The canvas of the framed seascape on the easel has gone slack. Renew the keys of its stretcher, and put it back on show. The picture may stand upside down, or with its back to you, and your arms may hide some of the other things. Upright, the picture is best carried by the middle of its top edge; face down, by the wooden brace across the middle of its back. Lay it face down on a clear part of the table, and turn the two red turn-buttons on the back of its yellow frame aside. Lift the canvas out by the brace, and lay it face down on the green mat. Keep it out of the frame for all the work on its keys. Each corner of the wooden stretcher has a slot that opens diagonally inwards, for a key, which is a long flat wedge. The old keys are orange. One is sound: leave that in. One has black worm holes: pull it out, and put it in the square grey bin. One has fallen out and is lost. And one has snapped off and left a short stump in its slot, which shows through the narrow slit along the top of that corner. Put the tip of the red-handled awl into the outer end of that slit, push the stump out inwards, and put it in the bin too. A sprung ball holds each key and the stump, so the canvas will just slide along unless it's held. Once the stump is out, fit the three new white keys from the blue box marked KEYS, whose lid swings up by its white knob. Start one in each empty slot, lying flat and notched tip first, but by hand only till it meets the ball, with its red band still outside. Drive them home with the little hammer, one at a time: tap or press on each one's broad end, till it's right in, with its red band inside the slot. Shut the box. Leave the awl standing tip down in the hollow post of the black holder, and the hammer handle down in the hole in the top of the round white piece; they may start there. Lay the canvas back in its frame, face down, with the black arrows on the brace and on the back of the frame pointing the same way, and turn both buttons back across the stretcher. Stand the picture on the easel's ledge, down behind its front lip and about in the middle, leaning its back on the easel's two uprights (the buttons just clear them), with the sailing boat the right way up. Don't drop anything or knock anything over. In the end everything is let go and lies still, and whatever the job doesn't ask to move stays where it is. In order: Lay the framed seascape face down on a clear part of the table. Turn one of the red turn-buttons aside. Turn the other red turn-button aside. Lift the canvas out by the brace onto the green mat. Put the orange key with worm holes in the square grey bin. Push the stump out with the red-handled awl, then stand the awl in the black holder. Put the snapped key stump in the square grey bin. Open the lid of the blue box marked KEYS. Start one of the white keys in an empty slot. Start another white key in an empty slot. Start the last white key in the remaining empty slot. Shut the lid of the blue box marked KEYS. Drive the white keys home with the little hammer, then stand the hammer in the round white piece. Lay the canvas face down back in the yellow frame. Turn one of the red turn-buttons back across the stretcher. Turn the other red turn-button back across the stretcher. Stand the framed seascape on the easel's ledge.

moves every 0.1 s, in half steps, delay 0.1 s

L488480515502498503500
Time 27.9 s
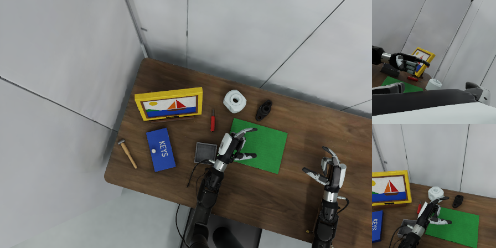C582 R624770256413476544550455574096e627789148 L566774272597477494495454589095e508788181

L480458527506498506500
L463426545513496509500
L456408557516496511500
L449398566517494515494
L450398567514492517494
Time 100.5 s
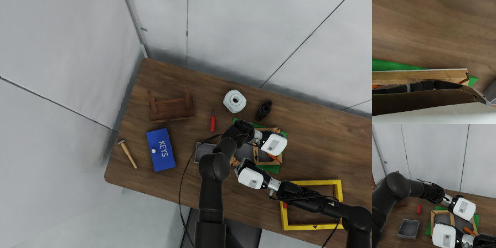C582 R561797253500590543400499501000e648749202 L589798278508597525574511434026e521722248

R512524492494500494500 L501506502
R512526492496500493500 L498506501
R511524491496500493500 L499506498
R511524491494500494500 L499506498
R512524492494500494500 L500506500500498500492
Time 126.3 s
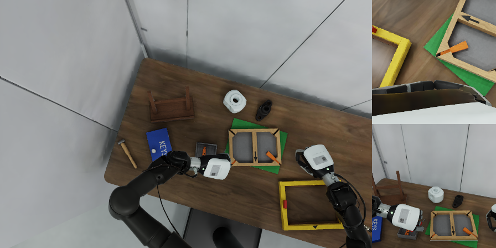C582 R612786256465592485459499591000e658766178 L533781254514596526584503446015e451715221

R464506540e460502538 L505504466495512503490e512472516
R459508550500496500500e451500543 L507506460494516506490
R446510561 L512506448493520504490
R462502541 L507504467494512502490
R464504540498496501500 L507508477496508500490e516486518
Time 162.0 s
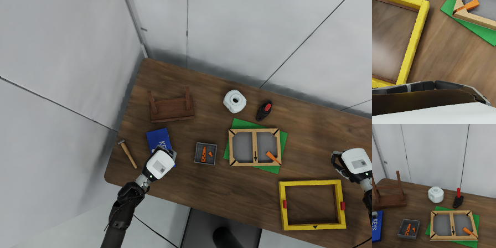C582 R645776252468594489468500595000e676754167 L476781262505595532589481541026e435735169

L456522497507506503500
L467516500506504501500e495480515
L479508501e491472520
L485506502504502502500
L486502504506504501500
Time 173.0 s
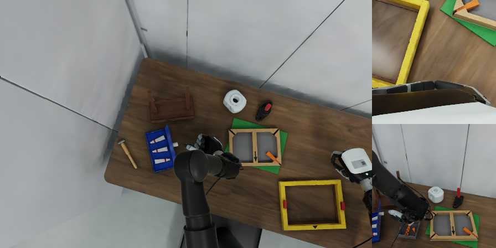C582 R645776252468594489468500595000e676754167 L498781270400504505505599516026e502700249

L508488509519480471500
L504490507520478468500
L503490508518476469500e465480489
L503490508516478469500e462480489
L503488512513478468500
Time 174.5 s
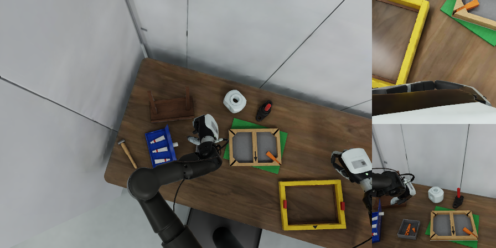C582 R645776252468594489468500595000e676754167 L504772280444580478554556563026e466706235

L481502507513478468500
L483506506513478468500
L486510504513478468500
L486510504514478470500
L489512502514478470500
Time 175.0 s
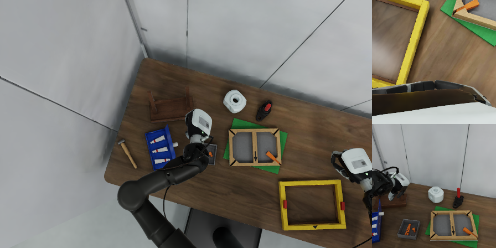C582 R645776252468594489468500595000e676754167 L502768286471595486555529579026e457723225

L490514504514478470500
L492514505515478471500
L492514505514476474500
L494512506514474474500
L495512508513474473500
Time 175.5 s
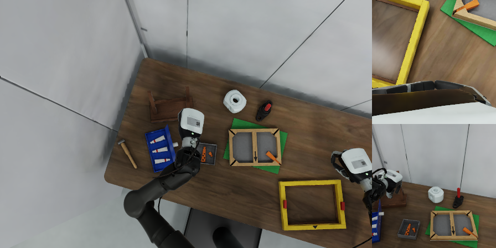C582 R645776252468594489468500595000e676754167 L500766290494600501543502590026e459745216

L496512509515474471500
L496512512514470474500e574592474
L497512514513468475500e586584483
L503516512508468476500
L501516513507466477500
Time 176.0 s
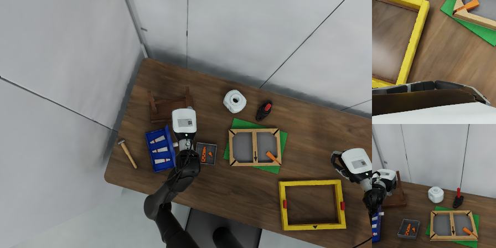C582 R645776252468594489468500595000e676754167 L498765295511598518518480596026e475764212

L502512515495466482500e594534521
L505508516485468481500
L511498517476474485500
L526506512468478476500e789442581
L534514512468482473500
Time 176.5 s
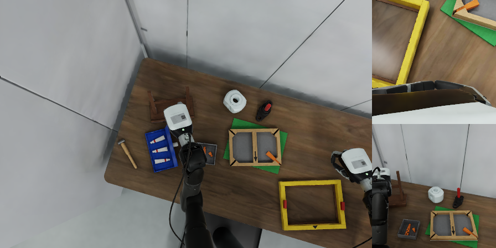C582 R645776252468594489468500595000e676754167 L491765298512598518488484598026e505771217

L540512515478488474500
L537500521490492478500
L509494518496490486500
L495496510496490490500
L495498503498494497500
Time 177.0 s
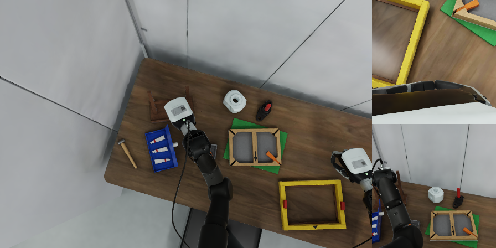C582 R645776252468594489468500595000e676754167 L496767301525597507477499597026e529761227

L496498500e510490505
Le509492504
hold
hold
hold
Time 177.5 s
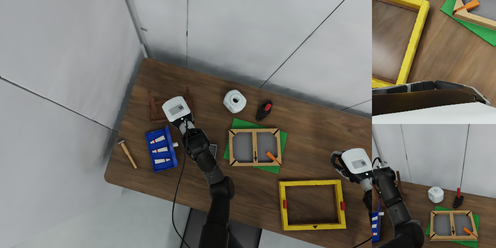C582 R645776252468594489468500595000e676754167 L494766301526596508474500597026e530759229

hold
hold
L487492487499498506500
L474484474499498510500
L459480458501492516500
L450482449503488519500
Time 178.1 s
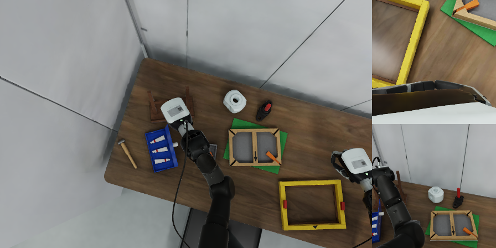C582 R645776252468594489468500595000e676754167 L491764299521598507473498596026e530760228

L459488455504490517500
L458502449503492519500
L455508441503492524500
L461512447504492521500
L466524446500496519500
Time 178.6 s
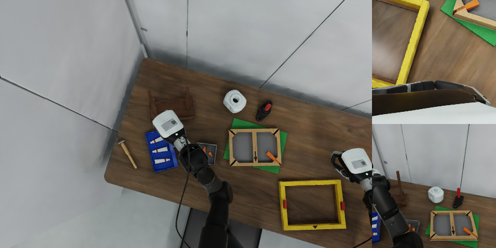C582 R645776252468594489468500595000e676754167 L481761287503599513466489594026e529766222

L467532441499502520500
L466534439497504518500
L467544438494506516500
L467550438490508514500e444554424
L467552438489508512500e435552421
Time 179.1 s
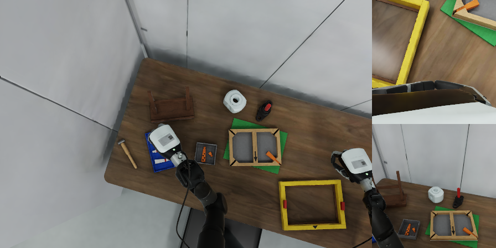C582 R645776252468594489468500595000e676754167 L474768276490599512472485595026e525776210

L466558436486506511500
L469562437484504508500
L478562443483506506500e442532423
L483556451485506507500e440528422
L484552456488504508500
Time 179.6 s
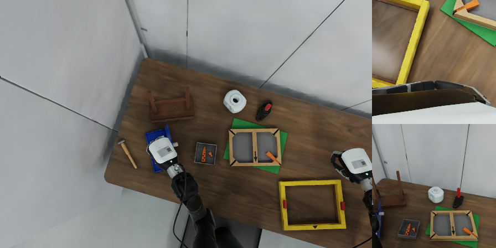C582 R645776252468594489468500595000e676754167 L470780264485599504480493598026e514785194

L486546464490502504500
L494538473492502503500e469510451
L496530479494502502500e466508458
L496522483495504503500
L492516484
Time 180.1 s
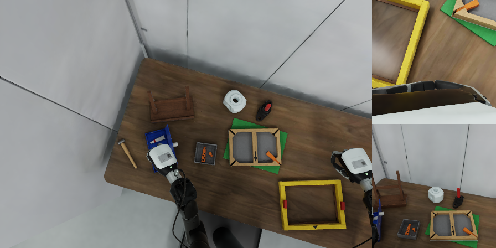C582 R645776252468594489468500595000e676754167 L469788258482598499482498598026e508788182

L494514487
L497516488498502501500
L497516488e478502476
L497518488e475502476
L495514489
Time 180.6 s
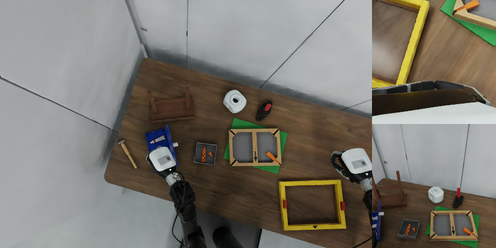C582 R645776252468594489468500595000e676754167 L468791256481598499483498599026e506788178

L495508492
L498504497
hold
hold
hold
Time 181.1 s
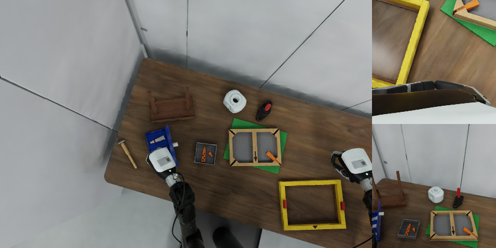C582 R645776252468594489468500595000e676754167 L468793255481598498483499599026e504789175

hold
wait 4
L500514500498500501500
L499526503
L500524500498498501500
L501524497
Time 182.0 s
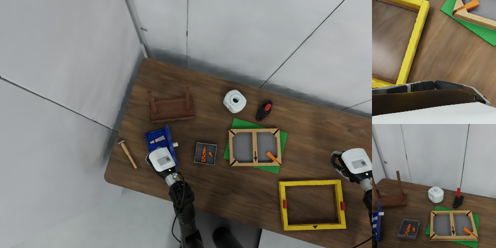C582 R645776252468594489468500595000e676754167 L467795255480598498483499599026e504789174

L503524498
L502524496
L501520494
L502518496
L502516496
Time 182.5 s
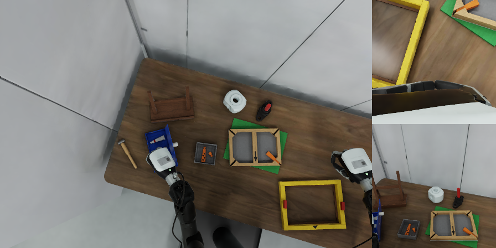C582 R645776252468594489468500595000e676754167 L467799255480598498483498599026e505789172

L502510496
L502504496
L498504497499498503492
L496504498498498501492
L498506497500500500489
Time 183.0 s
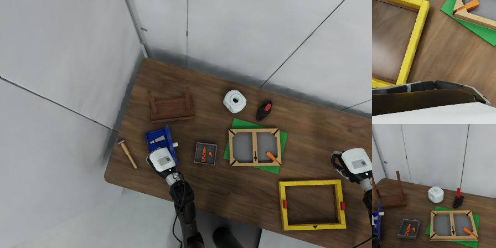C582 R645776252468594489468500595000e676754167 L467800255479598498483498598026e505789172

L498506497500500500492
L498506497500500500484
L498504497497500499487
L499504498497500499489
L501504497499500498489
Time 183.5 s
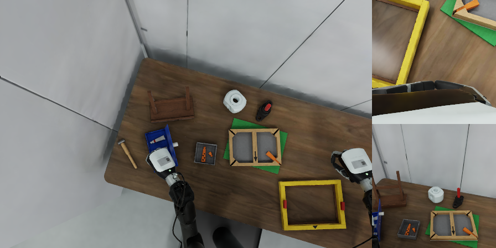C582 R645776252468594489468500595000e675754168 L466800255478598499483497598016e505789171

L502506496499498498489
L502506496
L501506497
L499504498
L501504497
L501504497
L501504497
L499504498
L499504498
L501504497
L501504497
L501504497
L501504497
R481504512501498502500 L501480497
R463510524 L501456497
R442514535499496503500 L500436500500512500490
R430516540498494504500 L496422505504522500490
R437512538498494504500 L487426501504520502490
R437512538499494503500 L482434497505520504490e402478499
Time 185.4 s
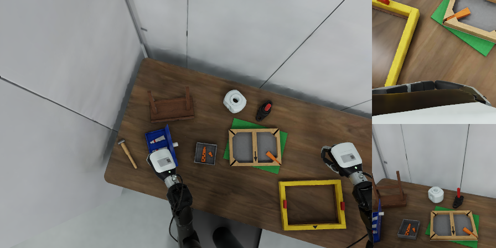C582 R635779258467594488465500594000e670757174 L468792254482598498492501600016e499788174

R436514541499494503500 L489442498504526502490e386470490
R433514540499494503500 L484446494502526506490
R432514541499494503500 L483448492500524507490
R430514542499494503500 L491450494500526504490e394450482
R433514540499494503500 L490452495503526505490e389442478
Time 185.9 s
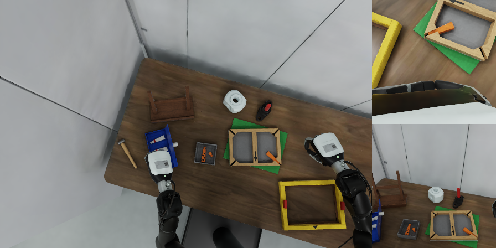C582 R621783267466593486461500592000e660759185 L469781254485599503514499599016e478781173

R433512540499494503500 L490454495502526506490
R433512543499494503500 L498458497500528504490
R433512540499494503500 L502458499502526503490e414432481
R432514541499494503500 L503460501505526504490e414424477
R432514541498494501500 L503464498503528505490
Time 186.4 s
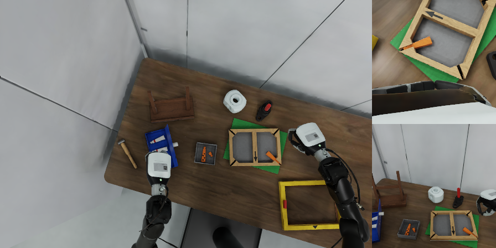C582 R606786276464592484458500591000e649758194 L470771254487599508536497593016e459769169

R435514539498494501500 L508472497500528504490
R432512539501492502500 L512472500502530503490e446434487
R432514541501494502500 L517472504501532502490e446430490
R443514534498494501500 L513480501500526504490
R452510526 L521482503500528504490
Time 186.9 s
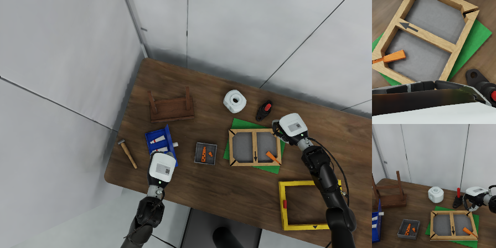C582 R592790286463591481454499589000e637756203 L475765254491599512558495581016e445755166

R460506523 L538482504502536499490
R475504516 L549484509504542500490e463436512
R487502506 L551488513504542500490e461430520
R497500502 L557502511499542503490
L564506511501542502490
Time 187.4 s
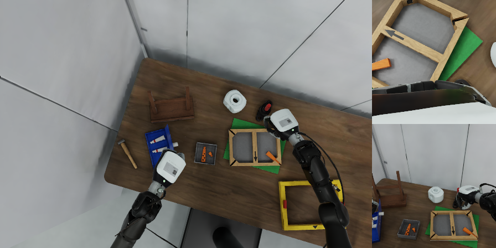C582 R585791289463591480452500588000e630754207 L486762256496598517580493560016e439744169

L575506516504542500490e491470553
L577506520506542498490e493468559
L551506513503528501490
L551508513503526501490
L565512516504530500490e506486558
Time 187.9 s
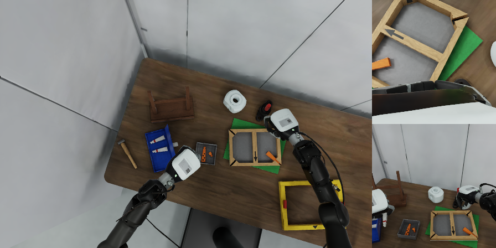C582 R585791289463591480452500588000e630754207 L500766258502598518594492534016e438739179

L564510514506530498490e503478557
L562512515506528501490
L566516517506530501490
L568514513504530500490e514476570
L568514513504530500490e518476572
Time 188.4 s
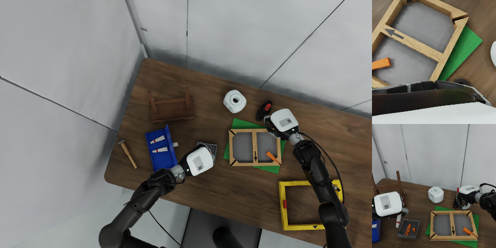C582 R585791289463591480452500588000e630753207 L515771261507598520599491511016e440737192

L568516518506530501490
L570514520506528501490
L573514517506530498490
L580516513506534498490
L570516512504530500490
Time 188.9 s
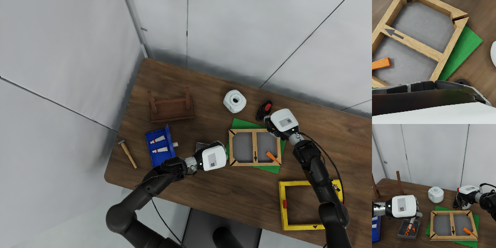C582 R585791289463591480452500588000e630753207 L529778264510597521599492487016e446734208

L571514514504530500490
L575518514506534501490
L566514510506530501490e555476572
L569512511506532501490
L574514515507536503490
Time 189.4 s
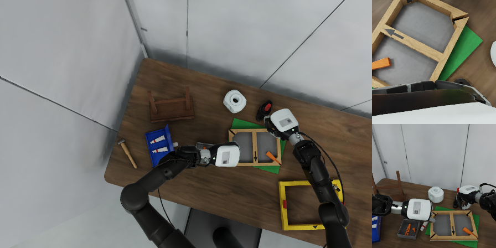C582 R585791289463591480452500588000e630753207 L543785265514597520593494463016e458731224

L559508510504526502490e566472562
L558504506504530502490
L555506505504532502490
L548506508504526502490
L543508501502524503490
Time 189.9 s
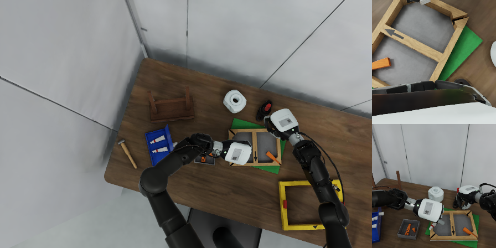C582 R585791289463591480452500588000e630753207 L555789267516597519582497442015e473727236

L536510501502522503490e560482535
L533510500502520503490
L524504501503514501490
L516504499500506500490
L506510498e522484512
